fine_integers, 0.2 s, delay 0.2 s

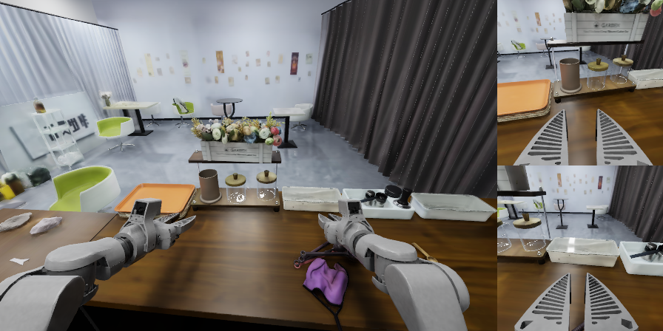R 598 -240 115, 89 0 -46, 0 -100 0, 26. L 558 240 160, 87 -23 -44, -26 -97 0, 52. Base. Camera 55 22 609, 89 1 -46, 0 -100 -2
59779,-23967,11480,26813,36,16352,2565,55846,23986,16003,25332,-3302,15790,5182,0,0,0

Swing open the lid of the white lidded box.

59775,-23959,11461,26830,49,16325,2690,55847,23990,16002,25342,-3302,15803,5238,1877,-754,0
